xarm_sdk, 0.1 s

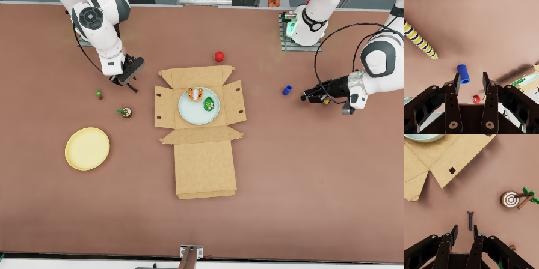R 310 -295 72, -3 2 -100, 78 -62 -3, 37. L 372 457 79, -19 -58 -79, 75 -60 26, 42. Camera 838 29 927, -32 -1 -95, -2 100 0
right.set_servo_cartesian([309.9, -294.8, 71.8, -178.3, 0.2, 51.5])
right.set_gripper_position(350)
left.set_servo_cartesian([371.8, 457.1, 78.9, 161.6, 33.3, 40.8])
left.set_gripper_position(405)

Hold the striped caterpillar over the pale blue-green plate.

right.set_servo_cartesian([311.0, -305.3, 73.7, -180.2, 0.1, 53.0])
right.set_gripper_position(344)
left.set_servo_cartesian([370.4, 489.2, 82.3, 165.7, 35.8, 47.2])
left.set_gripper_position(407)
